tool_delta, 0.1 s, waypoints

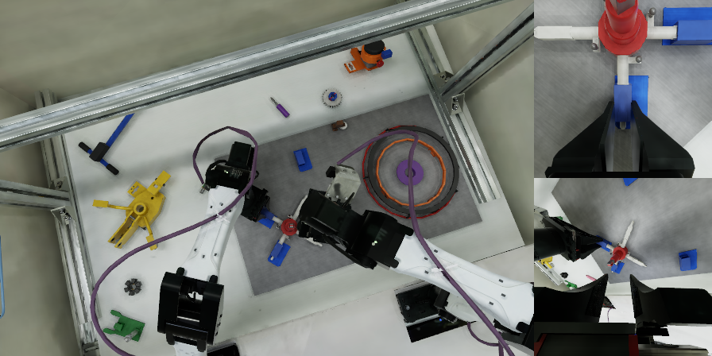R 97 816 50, -26 91 32, 94 31 -13, 43. L -12 926 92, 16 98 -7, -50 1 -87, 17. Camera 956, 0 98 19, 100 0 0

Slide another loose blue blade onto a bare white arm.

R500500500500501500501 L501498498498499511483
